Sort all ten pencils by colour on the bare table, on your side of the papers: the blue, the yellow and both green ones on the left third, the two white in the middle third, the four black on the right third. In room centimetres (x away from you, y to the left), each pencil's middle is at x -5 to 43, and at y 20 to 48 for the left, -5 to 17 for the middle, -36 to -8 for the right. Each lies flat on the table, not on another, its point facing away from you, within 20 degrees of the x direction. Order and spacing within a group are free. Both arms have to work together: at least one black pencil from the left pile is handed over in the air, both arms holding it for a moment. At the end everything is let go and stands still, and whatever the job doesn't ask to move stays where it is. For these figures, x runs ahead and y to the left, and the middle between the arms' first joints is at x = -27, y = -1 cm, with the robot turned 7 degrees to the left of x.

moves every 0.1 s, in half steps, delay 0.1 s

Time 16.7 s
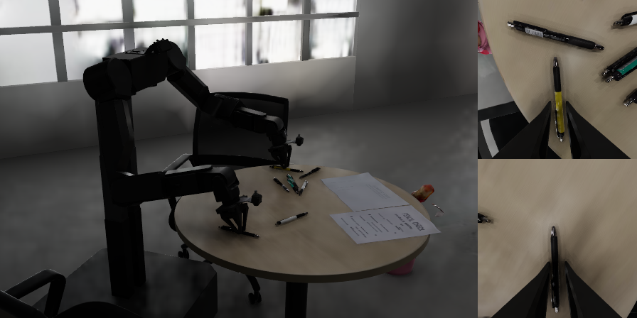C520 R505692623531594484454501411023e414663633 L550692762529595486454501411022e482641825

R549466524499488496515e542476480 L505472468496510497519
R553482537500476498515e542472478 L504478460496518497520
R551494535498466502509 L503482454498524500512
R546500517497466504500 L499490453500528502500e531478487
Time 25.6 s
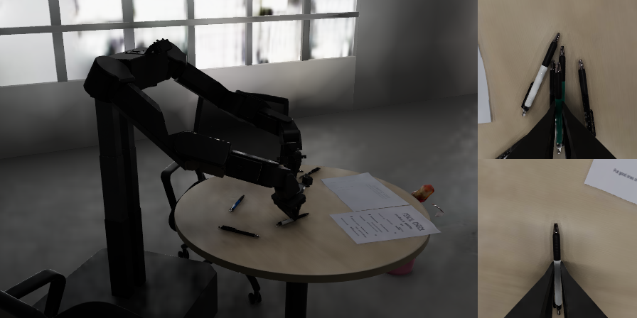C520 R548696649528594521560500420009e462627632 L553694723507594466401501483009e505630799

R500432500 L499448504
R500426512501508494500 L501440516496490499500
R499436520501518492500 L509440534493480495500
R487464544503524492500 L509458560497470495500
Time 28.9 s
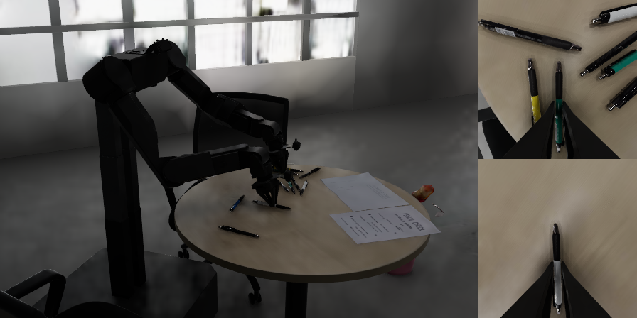C520 R532696674530594485455500411022e450655653 L546697754529594485454501411021e484641822

Re506490489 L506490499
R500496498 L507490497
L507490497
R499502504 L505490497
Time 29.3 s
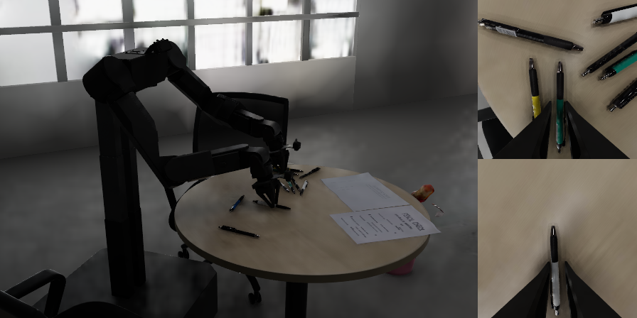C520 R532696674530594484454500411023e450654652 L547697754530594485454501411022e484641822

R499500504 L504492499
R497500504 L504494499
L504496501
L504496501
hold
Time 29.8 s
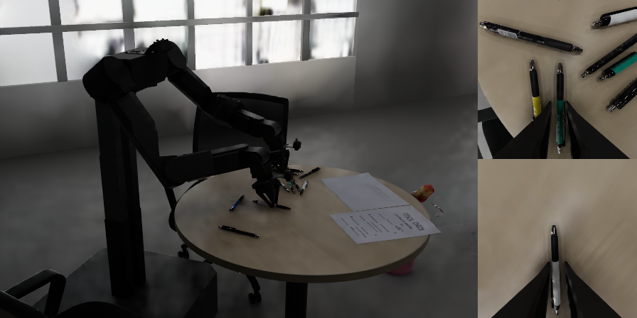C520 R532696674531594484455500411023e450654652 L547696754530594485454501411022e484641821

hold
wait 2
R500474500 L500476500
R500448500 L500454500
R503436482 L499450480
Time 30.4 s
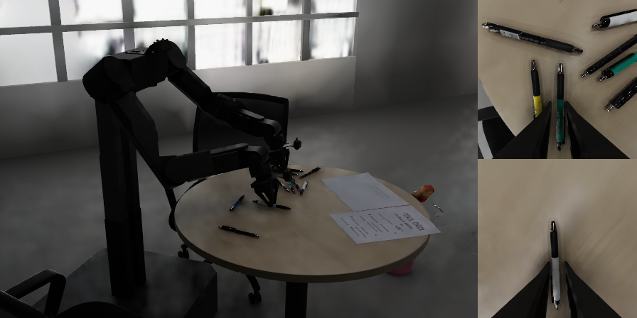C520 R530694675528595486454500411023e450653650 L547693753529594485454500411022e485640821

R499438467499498494500 L499462471
R480464446498500498520e488474433 L491482458500512500513
R472478433496500497520e478474425 L485494445500522500513
R480480438494498497511 L482502447500520502508
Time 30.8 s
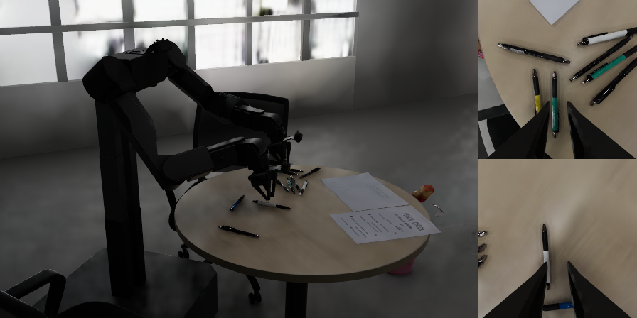C520 R527686666529595486455500411041e448650641 L547687748531594483450501413033e488639820

R478486446 L483504453500524502500e521490483
R476492449 L487502455500528502500e525484486
R469496438e463480439 L490502462502526500500
R467504438e467476440 L489504458502530500500
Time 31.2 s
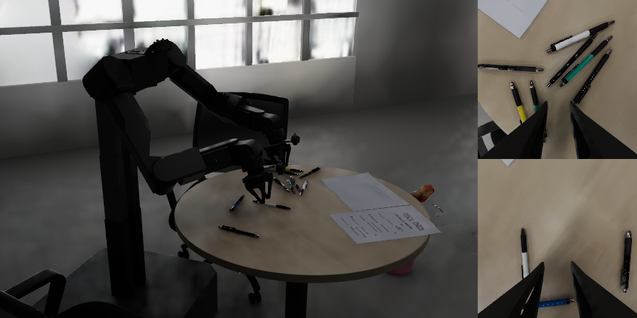C520 R522685655530595487455502411042e443647630 L545685739527594477435501424034e492637816

R475500443 L483508445502536502500
R491490470 L482508434501538504500
R493494483 L484510433499540504500
R494498485e496478477 L489518445502538502500
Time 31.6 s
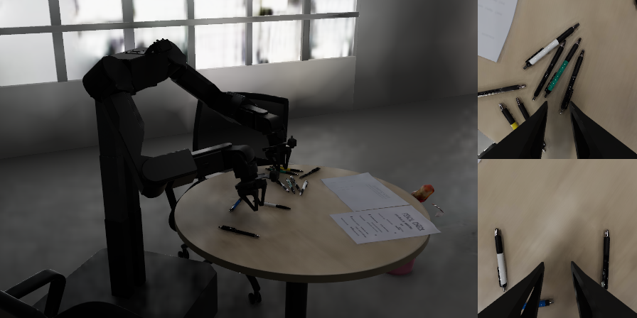C520 R518685647530594484455500411042e438644622 L542685728520594471416501445034e496635812

R491502480e496474473 L489526458502536502500
R497494479 L490532472502530502500
R505488493 L493536483504520503500
R508490503 L495534491504510503500
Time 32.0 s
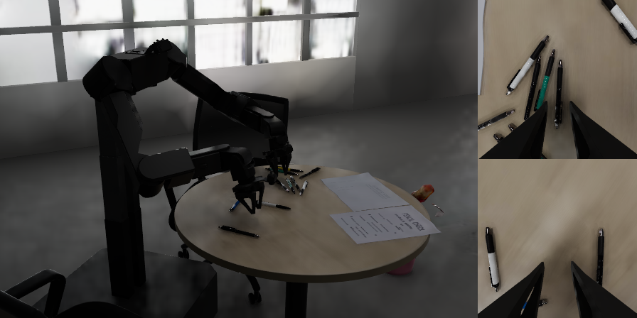C520 R516686644529595485455500411042e437641619 L541689722513594468406501465034e499633807

R508494503e511480492 L495530493
R506494501e514476490 L495526495
R507488495 L494526497
R503496496 L490528496
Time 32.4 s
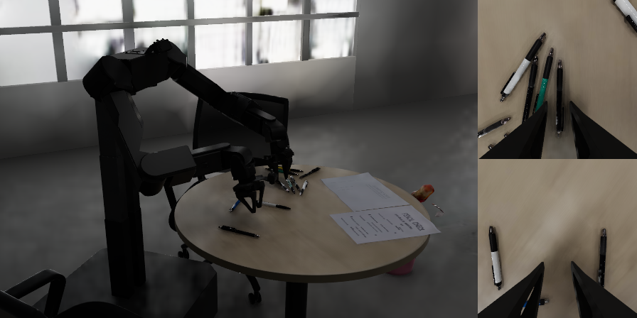C520 R516685645530594485455500411042e438639618 L542692721513594467406501466034e500634806

R500500500 L488528496
Re509480491 L486526498
Re510478489 L486522496
R501496496 L486522496
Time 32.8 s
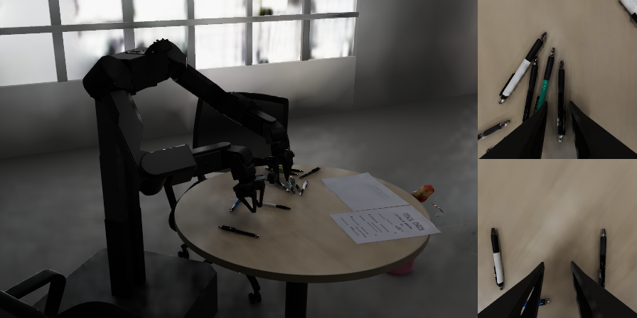C520 R516685644530594485455500411042e438638617 L543693721513594467406501466034e500634805

L486524496
R499504504 L484524497
R499504504 L484524499
Re509484493 L484524497
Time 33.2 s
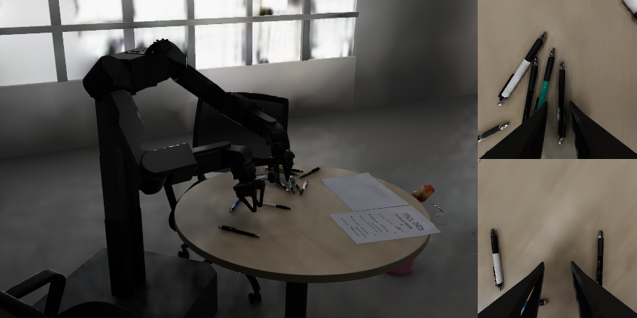C520 R517685644530594485455500411042e439636617 L543693721513593467406501466034e500634805

Re509484493 L484524499
R503494494 L484522499
R501498494 L482520497
L482520497
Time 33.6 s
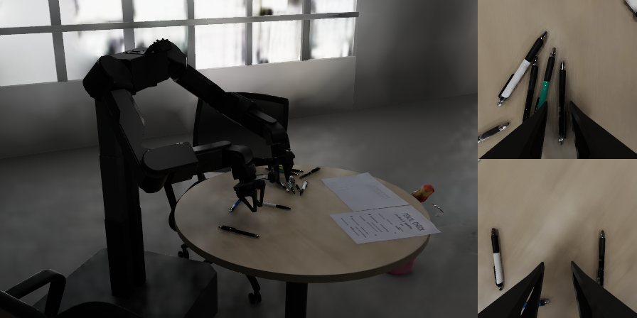C520 R517685645530594485455500411042e440635616 L543694721513593467406501466034e500634804

L482520497
L486518500
L492512501
L498504502
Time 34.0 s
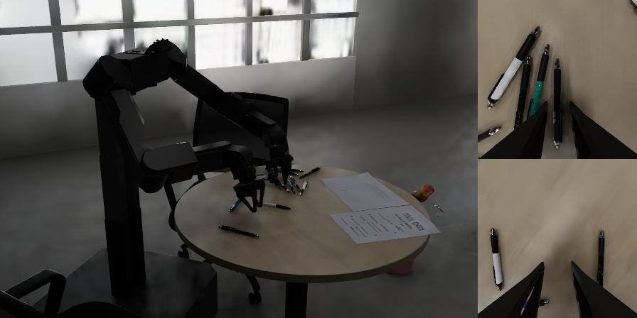C520 R517685644530594485455500411042e440635616 L541696721512594468406501466034e500635804

hold
hold
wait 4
L500500500500500500466
L500500498500500500466
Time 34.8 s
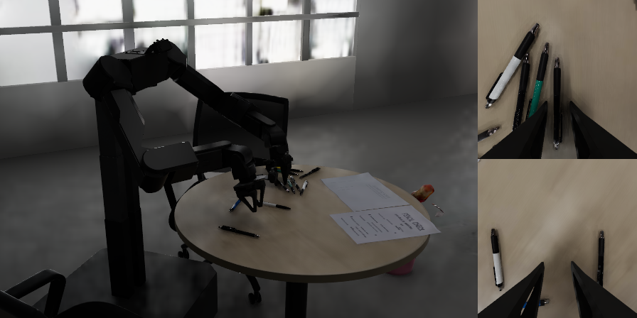C520 R517685644530594485455500411042e440634616 L541696721512594468406500466020e500635804

L500500500500500500480
L500500500500500500492
L500500500500500500492
L500500500500500500492
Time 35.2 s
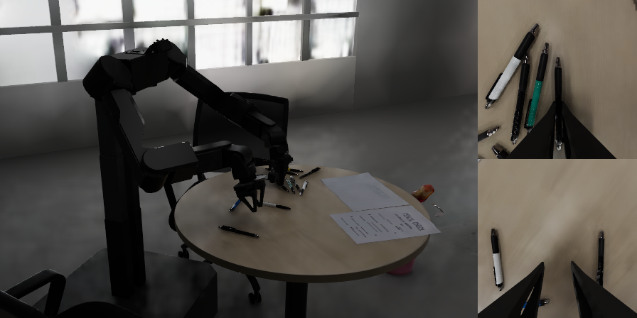C520 R517685644530594485455500411042e440635616 L541696721512594468406500467009e500635804

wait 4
R505488517509504495506 L500478500500500500506
R511478532518506491506 L500458500
R518468552527506484500 L498446489495494507500
R518472566533506481500 L500442478490488513500
R518476588535506481500 L500444462487482516500
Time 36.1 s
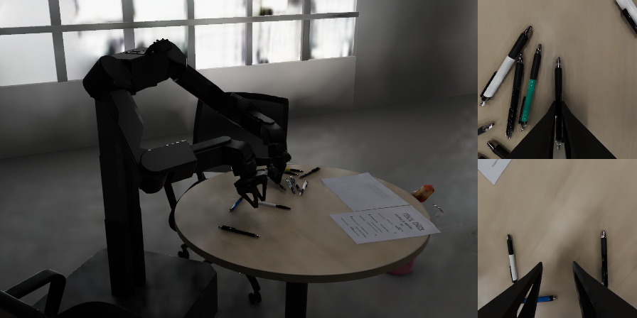C520 R519680648538593495449516415047e439637617 L538692720506595468408493462009e500636803

R521470595535506481500 L491446442484482522500
R517476572525500486500 L490456446486492512500
R517478568523502485500 L490460448486490510500
R519478570527508482500 L490460450485482518500
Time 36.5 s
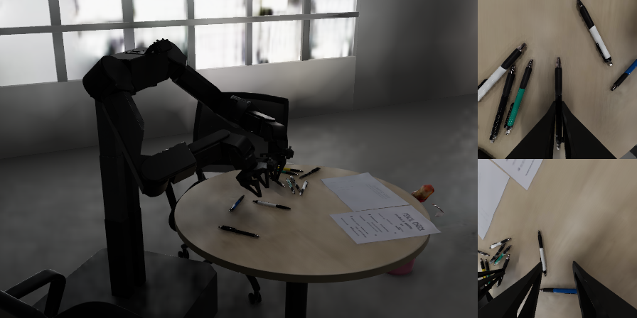C520 R523675658547588507448534422047e438645624 L535687712498593462414479453009e500638799

R513484569524502488500 L491466456488490512500e509496481
R513488573524500488500 L482470448486492514500e510496477
R520486562527508482500 L482470450485484518500
R519494570536508479500 L485462441481482519500
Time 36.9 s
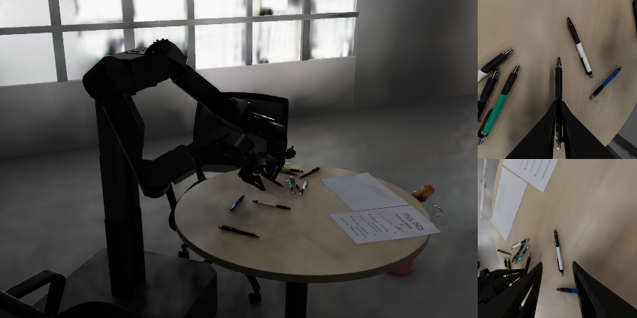C520 R527672667558580516448551431047e436652632 L531685704490589455424464445009e500640795

R516500576536506477500 L478460438476484522500
R512508549527508484500 L481472456476480522500
R510512540522506489500 L485480469478480523500
R511514530513504494500 L488478476476480522500e484520499
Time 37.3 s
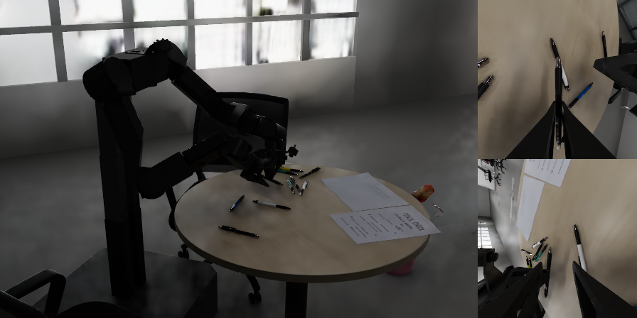C520 R531672676569567527455569443047e432661642 L527680694484579441439445443009e498644791

R508522526508502501500 L492474474474480520500e482520499
R507524521 L494478485482486513500
R507520521 L492482485484488512500
R503512521 L494482487489494506500
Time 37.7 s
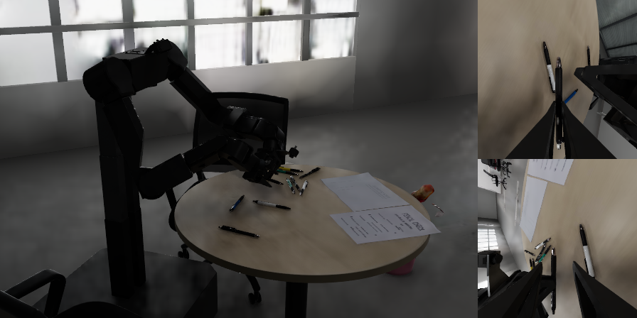C520 R532674678569567527455570444047e432663646 L526678690483569430453431444009e494648791

R502512523 L495482491
R504514523 L497480491
R504518525 L496478489
R504518523 L496476487
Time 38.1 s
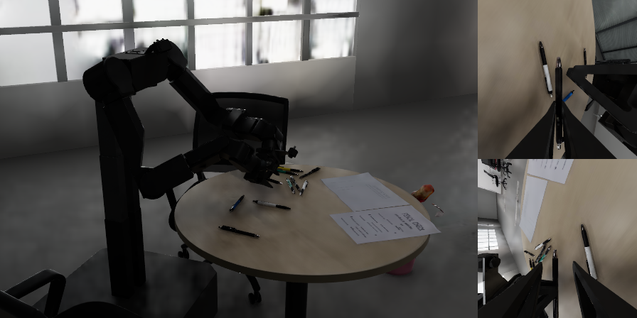C520 R533675679569567527455570445047e433663647 L525677689483568429455430445009e493649790

R501516520 L496478489
R501514520 L499480492
R499510520 L501482494
R499510520 L503484494
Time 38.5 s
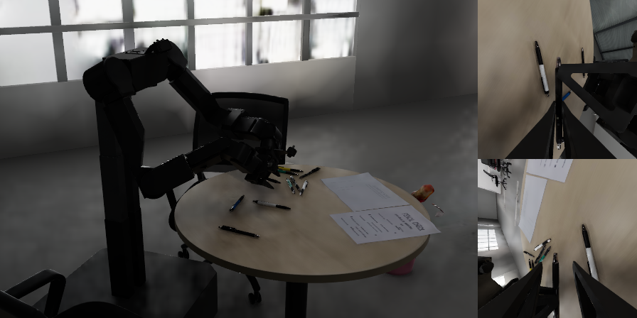C520 R534676680569567527454570445047e433664648 L524676688483568428455430445009e493649790

R497510518 L503484494
R497508518 L503486496
R498508514 L503486496
R499502504 L502488498
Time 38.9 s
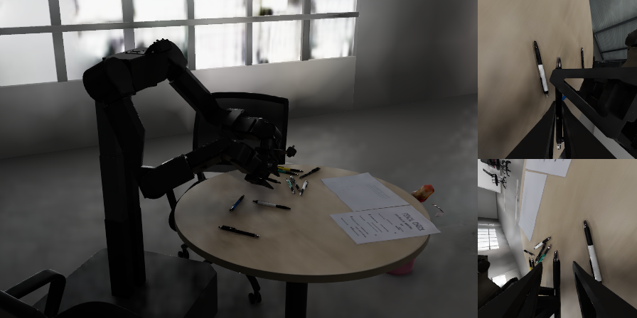C520 R534677682569567529454570445047e433664649 L523675687483567428454430445009e493649790

R500502500 L502490498
L502492498
L502496498
L502496498
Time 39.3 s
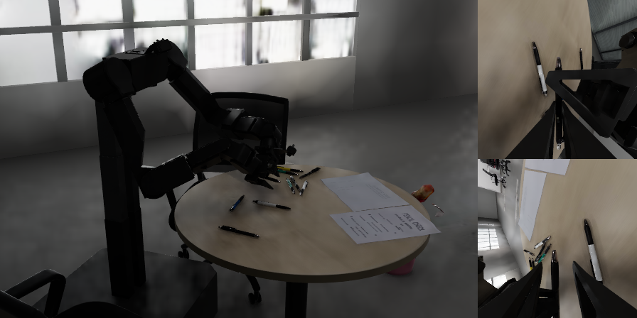C520 R534677682569567529454570446047e433664649 L523675687483567428455429446009e493649790

L502496498
L502496498
L502496498
hold
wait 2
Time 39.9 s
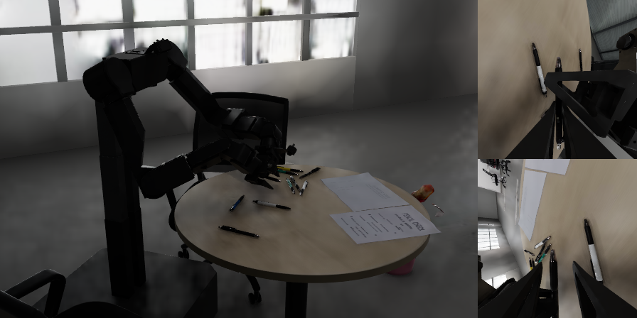C520 R534677682569567529454570446047e433664649 L524674687483567427454429446009e494649789

R500500500500500500460
R500500500500500500460
R500498500500500498468
R500500498500500500488
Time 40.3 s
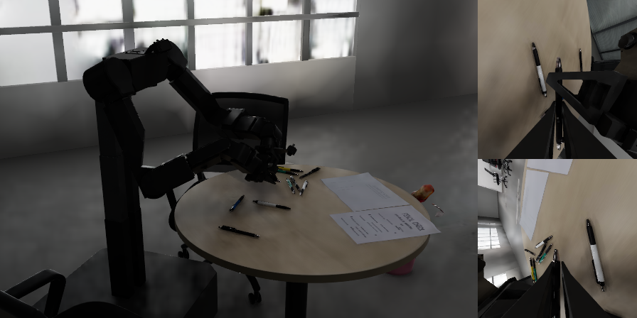C520 R534677683569566529455571446009e433664649 L524674687483567428455429446010e494649789

R499502496500500500492
R499502496500500500492
R499502496500500500492
R499502496
R498502498
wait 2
R498502500500500500506 L502502502502500500514
L502502502502500500511
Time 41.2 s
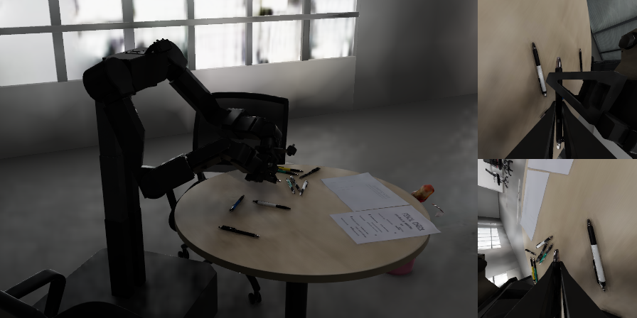C520 R534677683569566530456571446009e433665650 L524674687483567428455429446013e494649789

L502500502500500498507
L500500500
hold
hold
